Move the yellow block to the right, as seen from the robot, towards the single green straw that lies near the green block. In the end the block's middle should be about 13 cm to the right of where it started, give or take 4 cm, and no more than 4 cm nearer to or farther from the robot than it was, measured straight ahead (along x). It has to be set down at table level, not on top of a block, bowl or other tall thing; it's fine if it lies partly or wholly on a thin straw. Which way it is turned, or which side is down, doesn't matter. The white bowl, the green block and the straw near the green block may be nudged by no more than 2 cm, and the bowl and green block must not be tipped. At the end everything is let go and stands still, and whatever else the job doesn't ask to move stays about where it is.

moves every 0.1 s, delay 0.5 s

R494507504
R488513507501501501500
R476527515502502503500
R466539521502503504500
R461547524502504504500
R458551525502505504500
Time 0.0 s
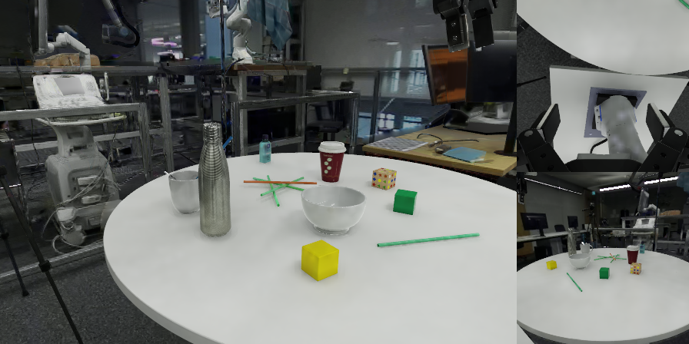C516 R570498367522597489574491566088e650422302

R458553526502506504500
R458553526503506504500
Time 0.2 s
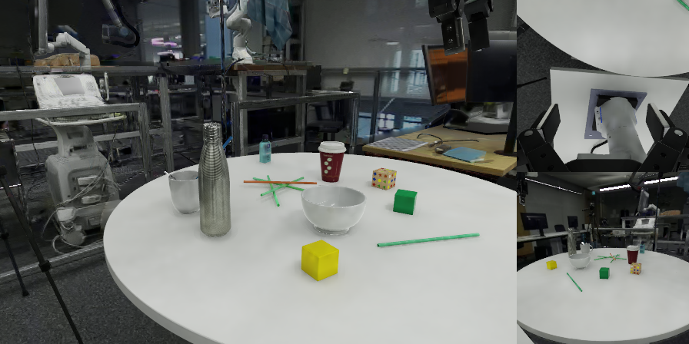C516 R568500369520597490574491566088e648421304

R460553526503505504500
R461554526504505503500
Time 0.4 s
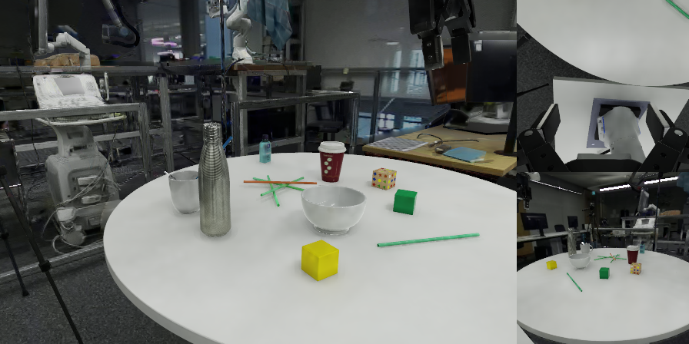C516 R562507372518598491575492566088e645421307

R463554526504505503500
R463555526504505504500
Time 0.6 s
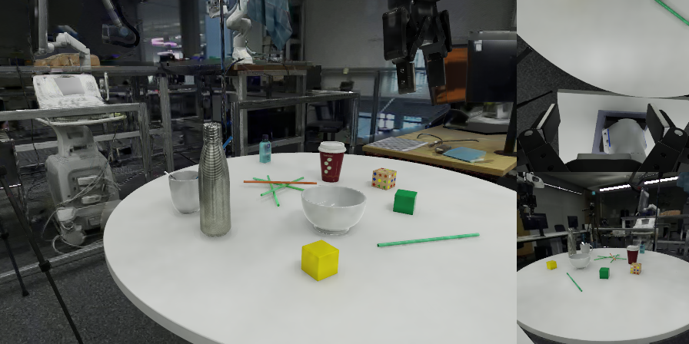C516 R556515376515598492577494564088e640420313

R464556525503505504500
R465558525503505504500
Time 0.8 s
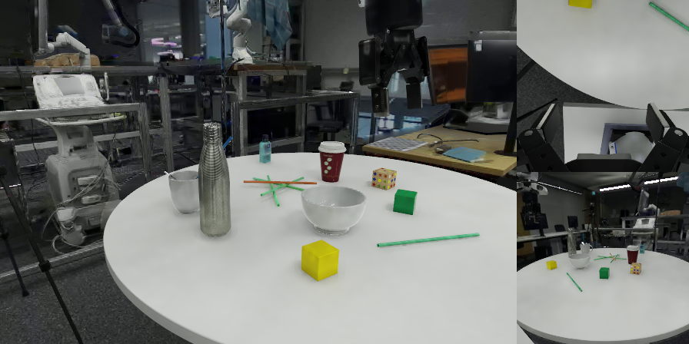C516 R550523379512599492578495562088e635420318

R468560523503505504500
R470562520503505504500
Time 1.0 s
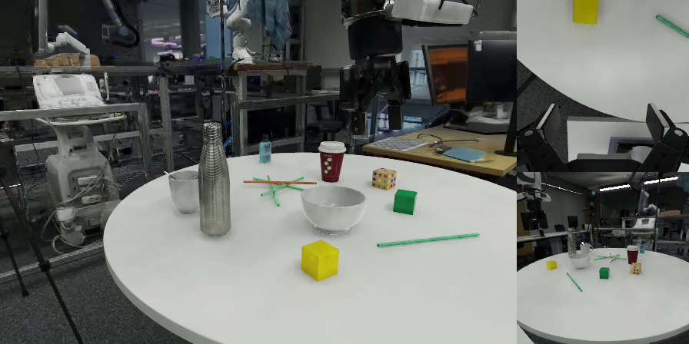C516 R545532382510599494580496560088e630421323

R476559516503504504500
R480556514503504504500
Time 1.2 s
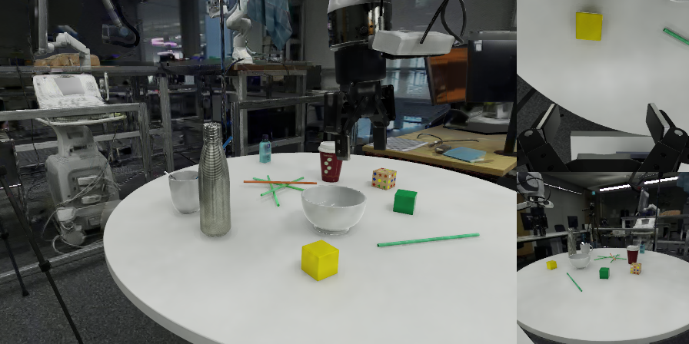C516 R540541385508600495581497559088e625423329

R486542511503503503500
R490531509503503502500
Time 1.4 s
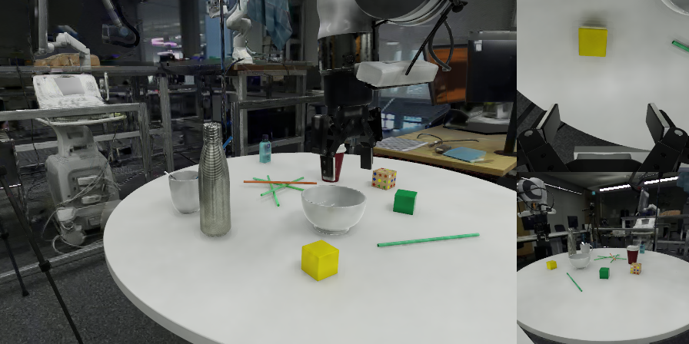C516 R536550388505600496582498557088e620425335

R492515507502502501500
R493505506
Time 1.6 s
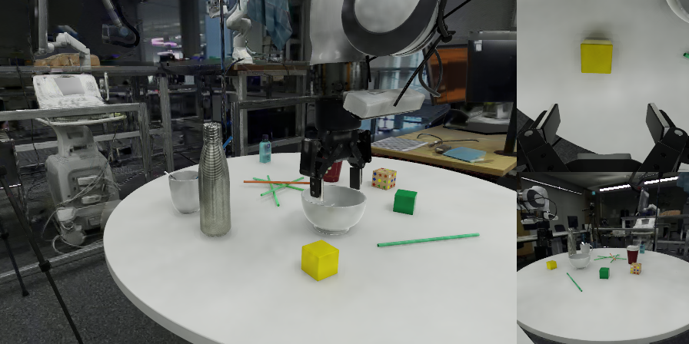C516 R533560390503600497583499555088e616428340

R494498506
R494497506
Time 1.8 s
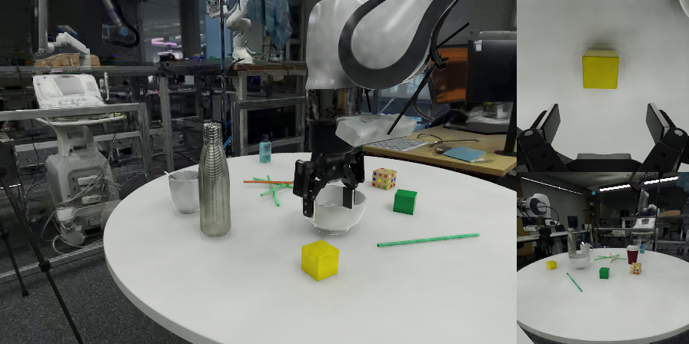C516 R532566391502600498584500555088e613430344

R495497505
R496498505
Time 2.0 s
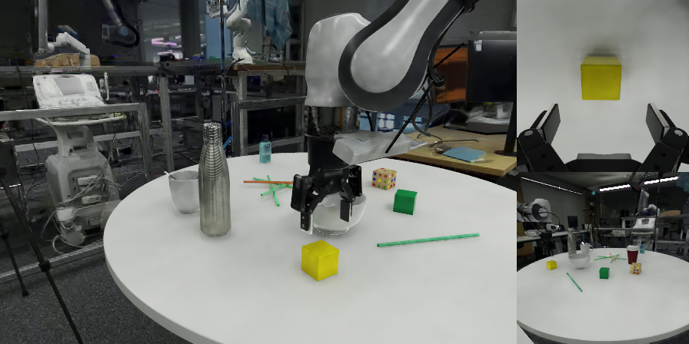C516 R531572391501600498584501554088e610433347

R497499504
R498499503
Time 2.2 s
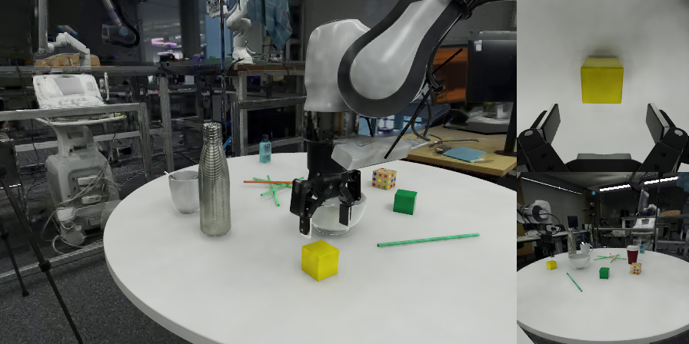C516 R531573391500600498584501554088e610433347

hold
hold
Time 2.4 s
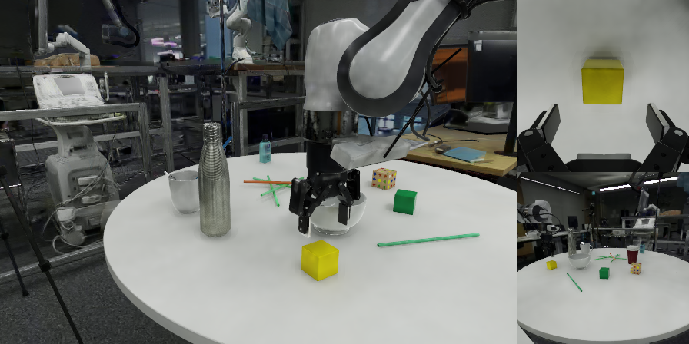C516 R530572392500600498585501553088e610433347

hold
hold
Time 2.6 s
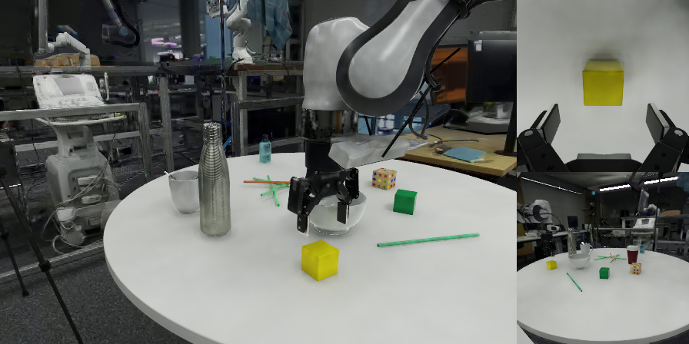C516 R530572392500600499585500553088e610433347

hold
hold
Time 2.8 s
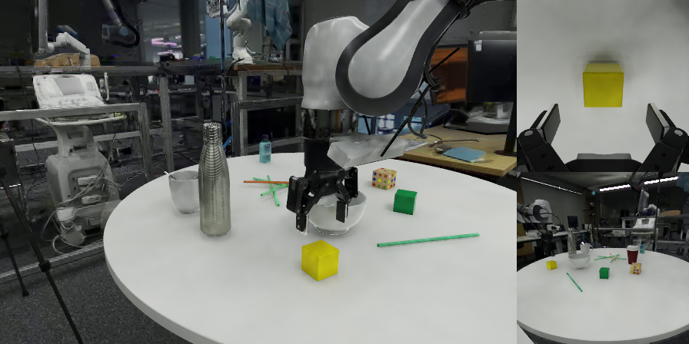C516 R530572392500600500585500553088e610433347

hold
R500510500
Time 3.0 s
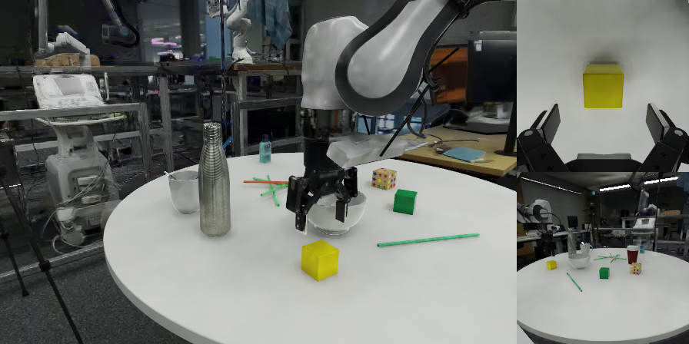C516 R529572393500600500585500553088e609433347

R500520500
R500529500
R499535500
R499534500500500501494
R498530501500500501494
R497523501500500501486
R497516502501500501491
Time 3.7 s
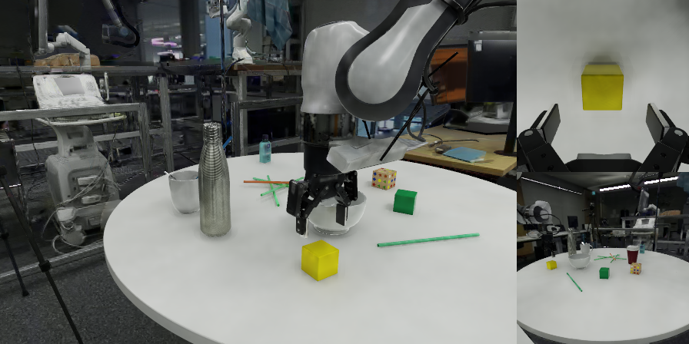C516 R530575393501600500585499553088e608435349

R497509502501500501484
R497504501501500501492
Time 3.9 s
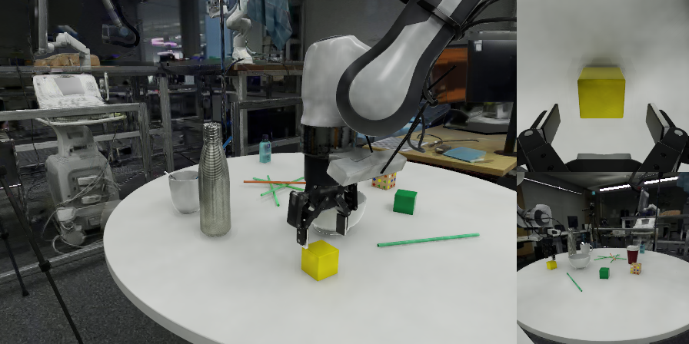C516 R530581392501600500585500553087e606437351

R498501501500500500487
R498499501500500500494
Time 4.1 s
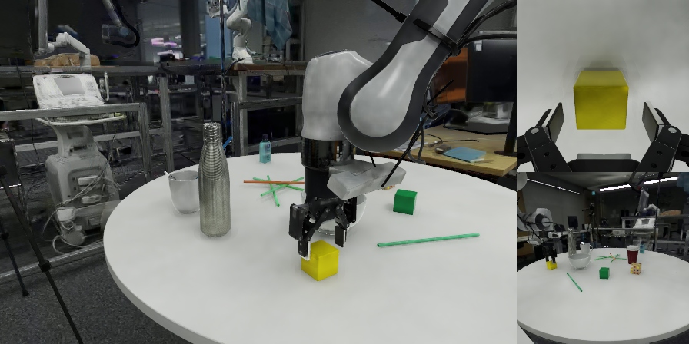C516 R530585392501600499585500553080e604439353

R499499501500500500489
R500500500500500500493
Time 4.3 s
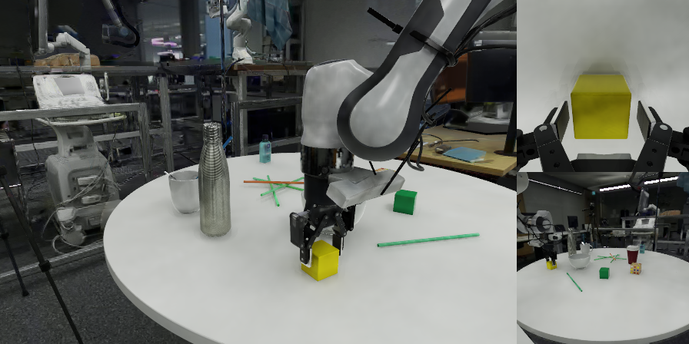C516 R530587392501600500585500553071e603440354

R501500500500500500489
R501500500500500500494
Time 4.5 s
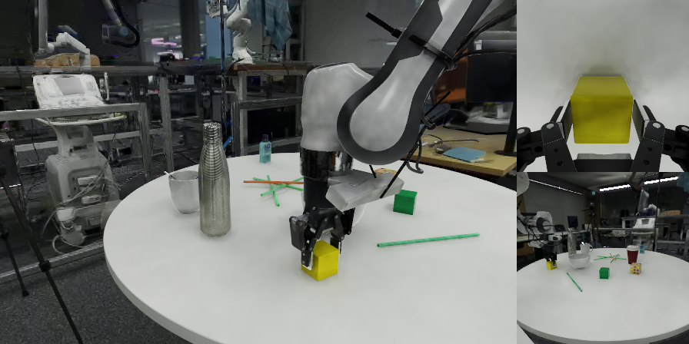C516 R530588392501600500585500553064e602441354

R501499500500500500486
R501499499500500500486
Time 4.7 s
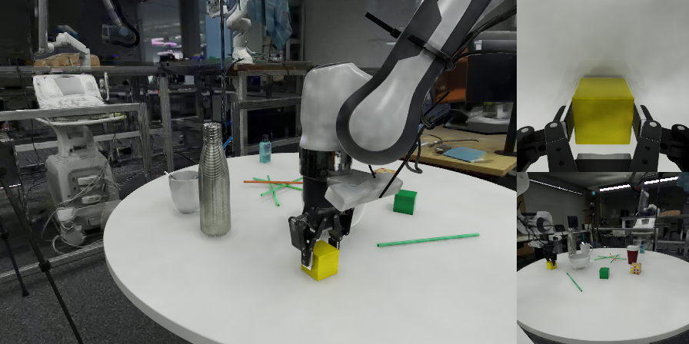C516 R529588393500600500585500553057e602441354

R501494499500500500460
R501488499500500500460
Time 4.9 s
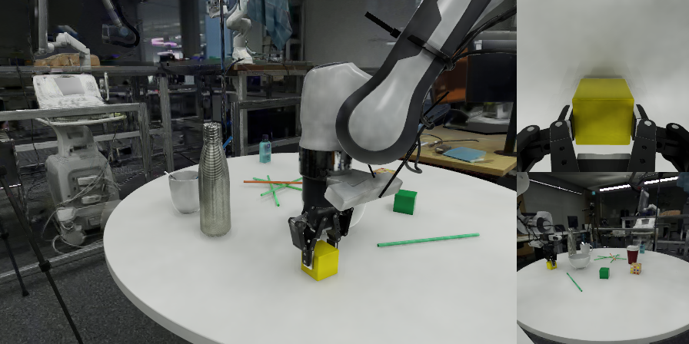C516 R529588393500600500585500553052e602441354

R501481499500500500460
R501474499
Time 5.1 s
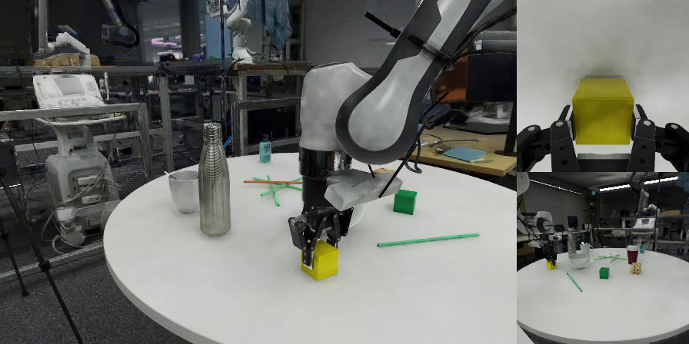C516 R529588393500600500585500553051e602441354

R502471498
R503472497
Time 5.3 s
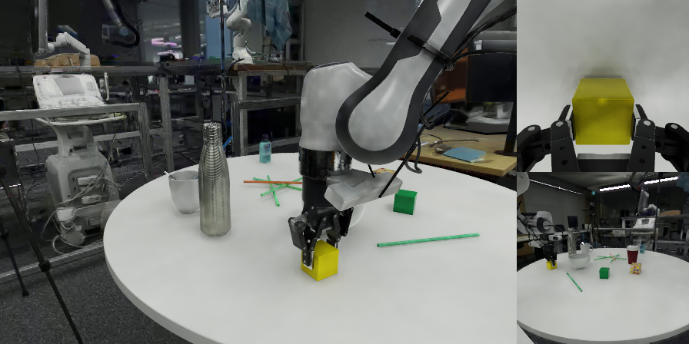C516 R529588393500600500585500553051e602441354

R503478495
R504485494
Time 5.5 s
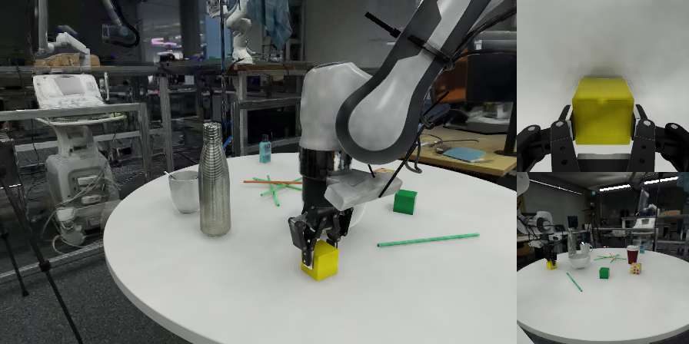C516 R529587393500600500585500553051e603440354

R504490493
R505492493
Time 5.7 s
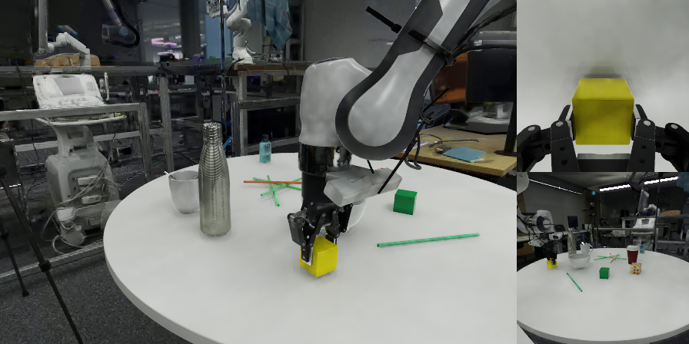C516 R529584394500600501585499553051e604439353

R505493493
R504493494
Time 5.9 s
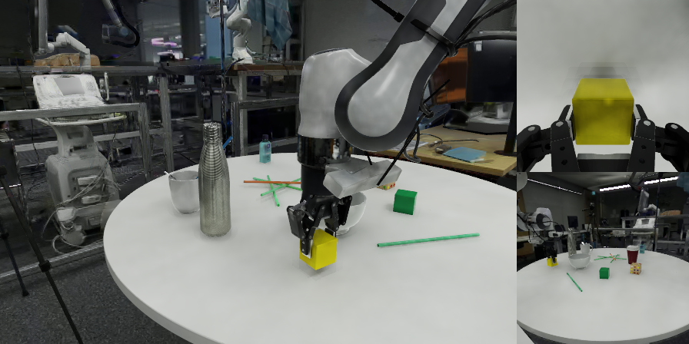C516 R528581394500600502584499553051e604438352

R504494496
R504496498
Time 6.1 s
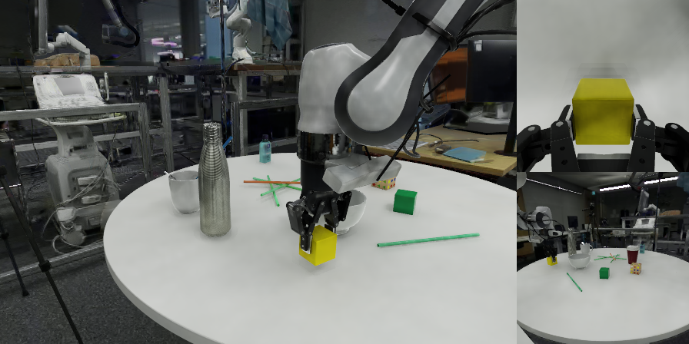C516 R528581394500600502584499554051e605438351

R503499499
hold
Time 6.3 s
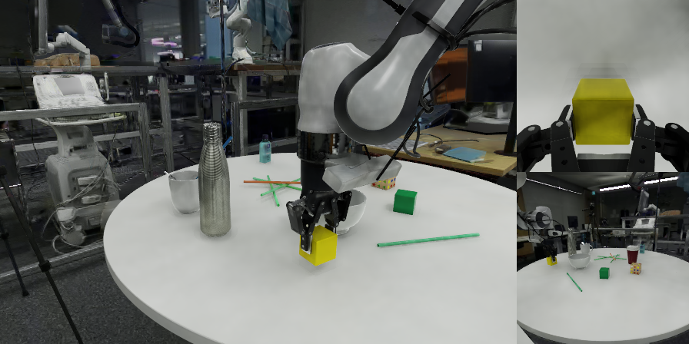C516 R528580394500600501585499553051e605437351

hold
hold
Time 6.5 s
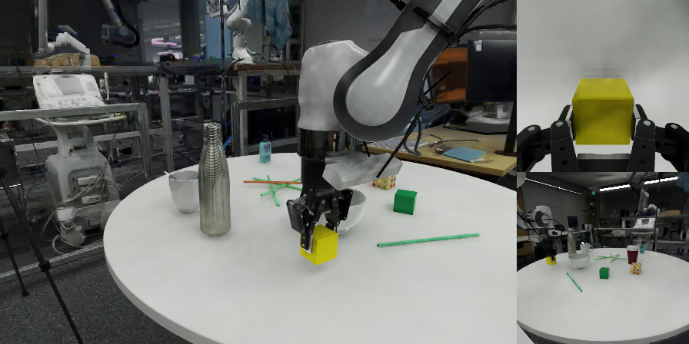C516 R529579393500600500585500553051e606437351

R498501501
R498501501
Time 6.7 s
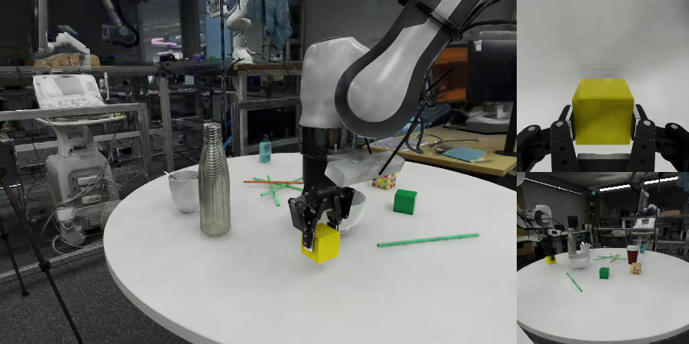C516 R530578393500600500585500553051e606436350

R498501501
R498501501
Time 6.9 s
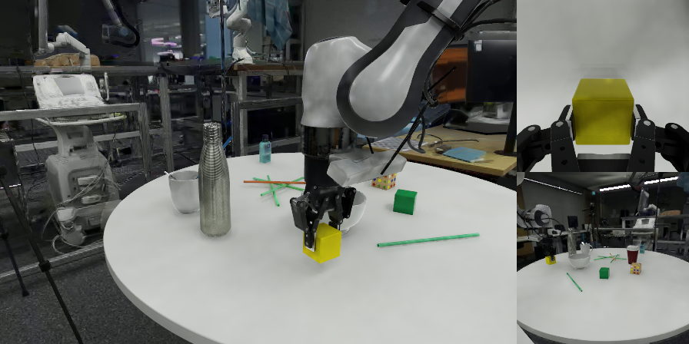C516 R530579392501600500585500553051e607436350

R498501501
R498501501
R498501501
R498501501
R498501501
R498501501
R498501501
R498501501
R498501501
R507500506
R515499511
R528498518
R538497523
R538496519
R541495518
R543494516
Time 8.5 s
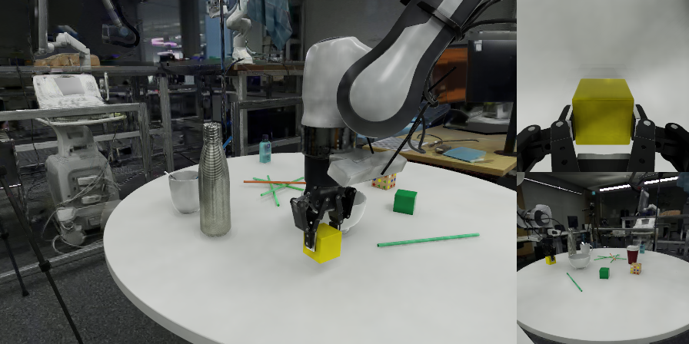C516 R530578393500600500585500553051e607436350

R538494512
R539499513
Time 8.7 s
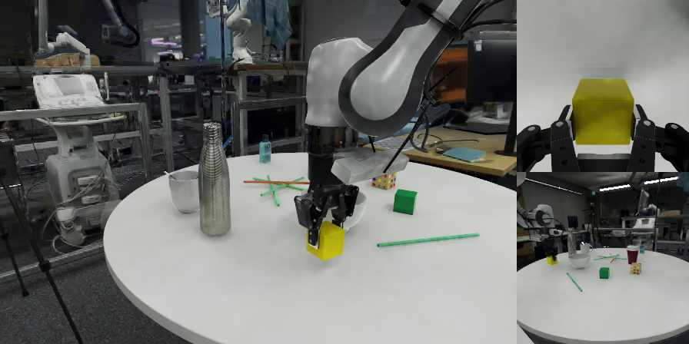C516 R533579396500600499585500553051e608436351

R537502512
R534505511
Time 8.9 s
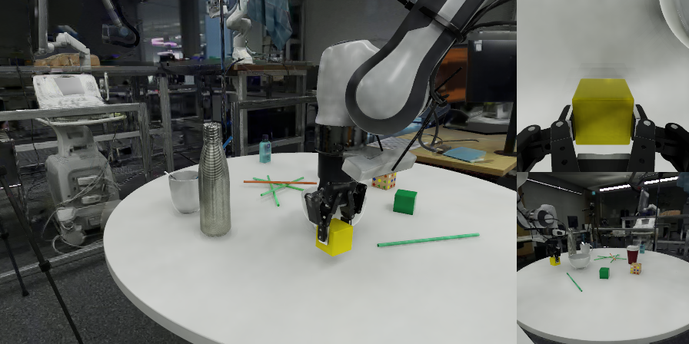C516 R539579401500600499585500553051e610435353

R526503506
R518506503
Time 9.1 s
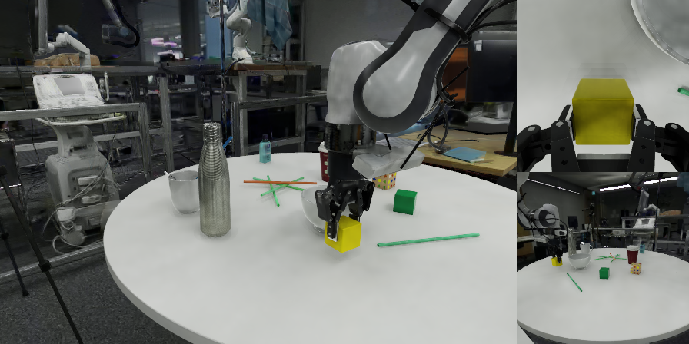C516 R545579404500600499585500553051e612435353

R512509500
R510512499
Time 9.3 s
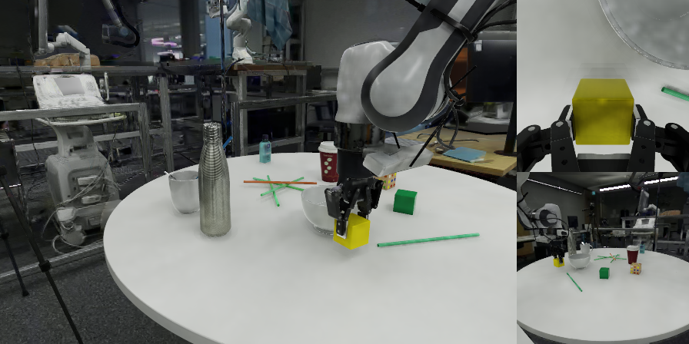C516 R548579406500600499585500553051e614434353

R509514499
R509514500
